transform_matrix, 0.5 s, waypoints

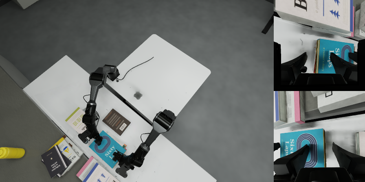R 458 22 95, 36 33 -87, 4 -94 -35, 73. L 448 235 107, 39 -34 -85, 7 -91 40, 71. Camera 338 294 1181, -29 -26 -92, -66 75 0
right matrix: 0.934 0.035 0.355 0.458 -0.092 -0.938 0.334 0.022 0.345 -0.345 -0.873 0.095; gripper: 0.073
left matrix: 0.916 0.074 0.394 0.448 0.221 -0.913 -0.342 0.235 0.335 0.400 -0.853 0.107; gripper: 0.071

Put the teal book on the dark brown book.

right matrix: 0.920 0.051 0.388 0.455 -0.105 -0.923 0.369 0.024 0.377 -0.381 -0.844 0.115
left matrix: 0.916 0.052 0.399 0.440 0.219 -0.896 -0.386 0.224 0.337 0.441 -0.832 0.112; gripper: 0.070
